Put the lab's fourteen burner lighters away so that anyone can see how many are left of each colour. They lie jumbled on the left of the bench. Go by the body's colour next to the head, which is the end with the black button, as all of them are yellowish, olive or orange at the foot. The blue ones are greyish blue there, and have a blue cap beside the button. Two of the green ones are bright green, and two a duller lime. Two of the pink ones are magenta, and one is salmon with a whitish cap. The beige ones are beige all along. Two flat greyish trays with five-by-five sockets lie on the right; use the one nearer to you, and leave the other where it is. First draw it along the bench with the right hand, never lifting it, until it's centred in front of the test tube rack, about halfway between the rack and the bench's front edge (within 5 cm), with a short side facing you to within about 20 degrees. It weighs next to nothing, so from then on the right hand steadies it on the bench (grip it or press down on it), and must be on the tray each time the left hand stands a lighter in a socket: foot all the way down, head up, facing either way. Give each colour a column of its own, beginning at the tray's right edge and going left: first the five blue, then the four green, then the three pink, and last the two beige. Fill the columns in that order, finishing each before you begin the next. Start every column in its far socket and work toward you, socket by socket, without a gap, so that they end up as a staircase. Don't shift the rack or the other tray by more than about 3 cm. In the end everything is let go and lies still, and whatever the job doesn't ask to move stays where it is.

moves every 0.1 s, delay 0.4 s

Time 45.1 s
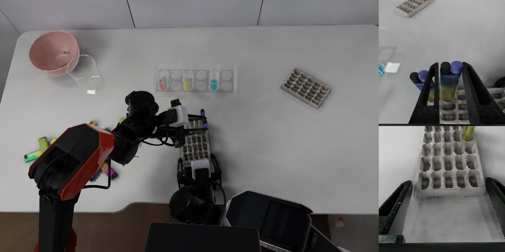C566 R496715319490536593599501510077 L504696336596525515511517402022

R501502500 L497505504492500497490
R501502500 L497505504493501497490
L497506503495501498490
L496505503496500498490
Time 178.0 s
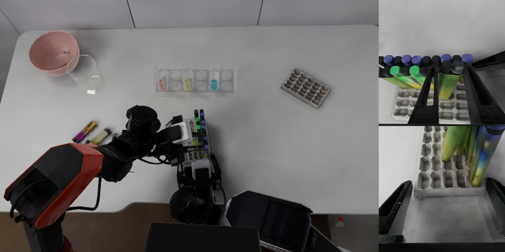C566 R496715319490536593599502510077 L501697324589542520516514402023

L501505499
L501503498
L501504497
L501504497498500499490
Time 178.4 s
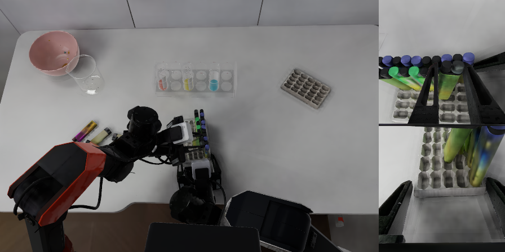C566 R496715319490536593599502510077 L501699325589541521516515402023

L500504496496501498490
L499505499493501497490
L497506504491500496490
L497505505494500498490
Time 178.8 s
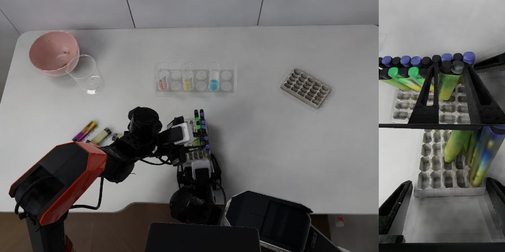C566 R496715319490536593599502510077 L501699325589540521517514402023

L496506505496500499490
L496505505496499498490
L496505504497499499490
L497505503
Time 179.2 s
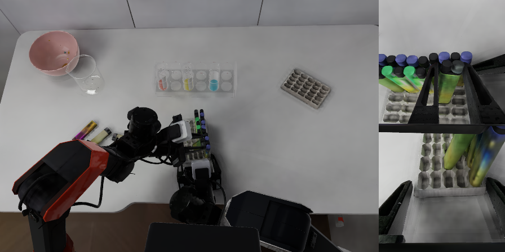C566 R496715319490536593599502510077 L501699324591538517516505401023

L497504502
L497504502
L497504502
L497504502
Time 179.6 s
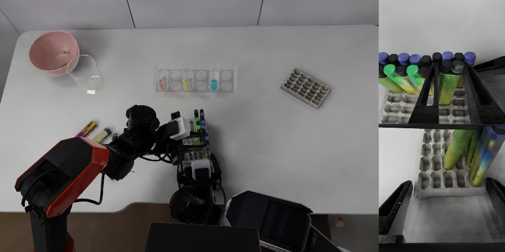C566 R496715319490536593599502510077 L501699325592536515516502401023

L498504502
L498503502
L498503502
L498503502
L498503501
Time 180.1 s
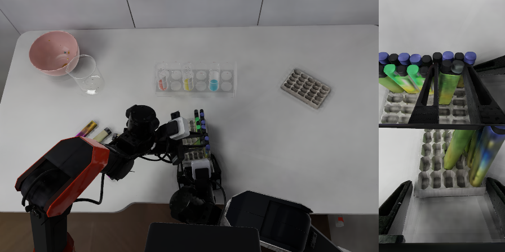C566 R496715319490536593599502510077 L501699325592536515515502401023

L498503501
L499503501
L499503501
L499503501
L499502501
L499503501
L499502500
L499502500
L499502500
L500502500
L500502500
hold
L500502499
L498501498505499500490
L497501497510498499490
L498502497505498499490
L500504497498500499490
L501505500495501499490
L501506502494501499490
L501506501495501500490
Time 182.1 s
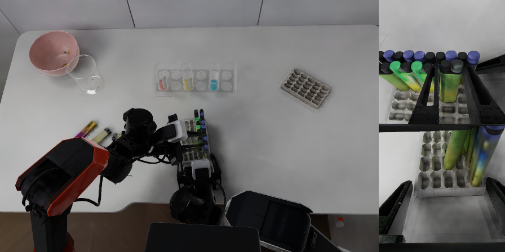C566 R496715319490536593599502510077 L500699326592533521518510402022

L500505499497501501490
L500505499
L500504498
L500504498
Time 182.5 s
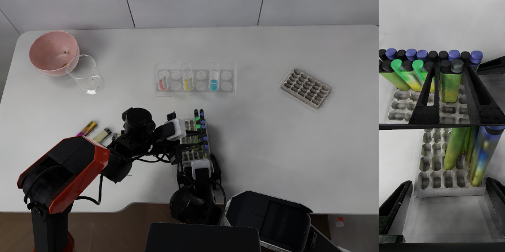C566 R496715319490536593599502510077 L500699327593532519518505402022

L500505498
L500504498
L500504498
L500504498
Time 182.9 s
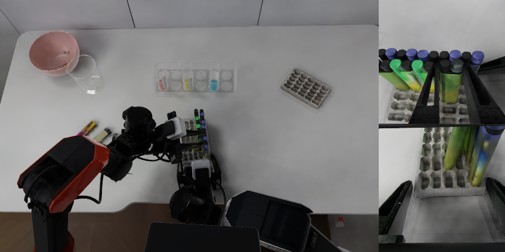C566 R496715319490536593599502510077 L500700327593533518518505402022

L500504498
L500504498
L500504498
L500504498
L500501499
L500498500499502501490
L500495499
L500492498501501499490
L498488496505501495490
L496485494508501491490
L496484493510502490490
L498485492511503490490
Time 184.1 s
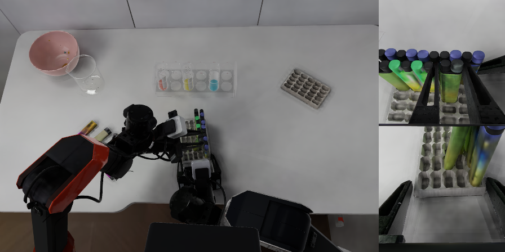C566 R496715319490536593599502510077 L500700327593534517517504402022

L499485492510503491490
R501501499 L502487493509503493490
L504489494509504495490
L507490495507504496490
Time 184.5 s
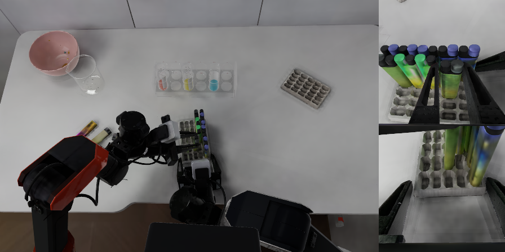C566 R496715319490536593599502510077 L497699325595525520518511402022

L509491496504503496490
L509489496504503497490
L508488495504503497490
L507488496504503497490
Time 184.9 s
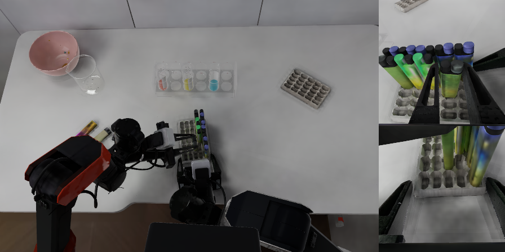C566 R496715319490536593599502510077 L496699324596520521518516403022

L507488495504503497490
L507487495504503497490
L507488495504503497490
L505488497503502497490
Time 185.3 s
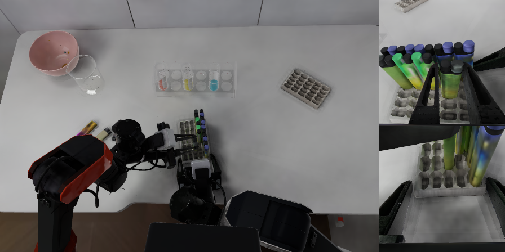C566 R496715319490536593599502510077 L497699325596520521518516403022

L505489497503502497490
L504492497502502498490
L502495498
L501497498
L500498499
L500500499
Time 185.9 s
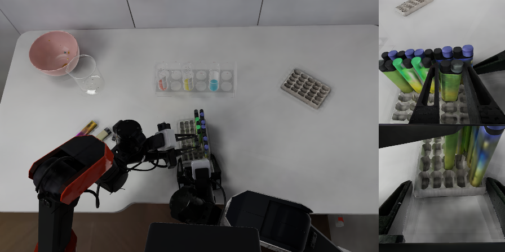C566 R496715319490536593599502510077 L498698324596518521518518403022

hold
hold
hold
L504502501500501501490
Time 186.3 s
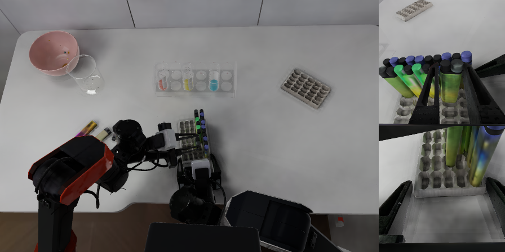C566 R496715319490536593599502510077 L498697324596517520517519403022

L509503502501501503490
L508504502
L504505500
L501506501
L500507501
L501507501
